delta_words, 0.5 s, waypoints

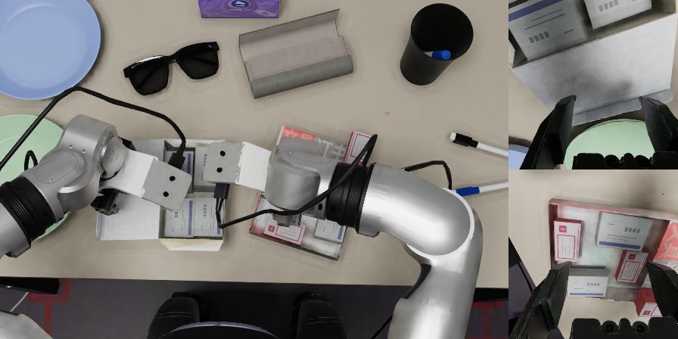R 45 830 178, 3 100 7, 16 -8 98, 67. L -174 831 184, -1 100 -2, -34 -2 -94, 57. Camera 905, 0 97 24, 100 0 0

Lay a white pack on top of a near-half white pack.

R right 61 down 13 near 25 tipnear 4 cw 4 tipleft 1 open 1 L right 73 up 4 tipaway 1 tipright 1 close 1
